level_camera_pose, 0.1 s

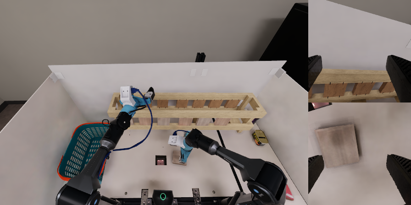R 160 767 319, -4 98 20, 28 -18 94, 94. L -73 471 517, 29 10 95, 93 -27 -25, 94. Camera 1009, -1 74 67, 100 2 0
R540692330496598520528482594094 L482618379529510595593473475094

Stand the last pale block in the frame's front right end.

R538693326502599512520488597095 L482618379529510595593473475095
